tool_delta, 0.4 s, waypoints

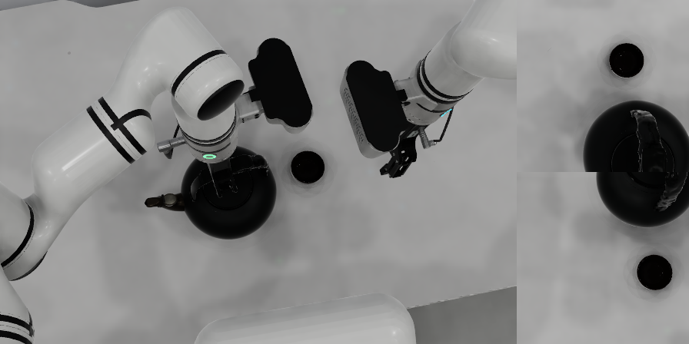R 162 868 274, -17 99 -5, -26 0 96, 61. L -51 851 232, -1 100 0, 32 0 -95, 19. Camera 1018, 0 96 26, 100 0 0

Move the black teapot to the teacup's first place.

R500500500500500500501 L501499486500500500481
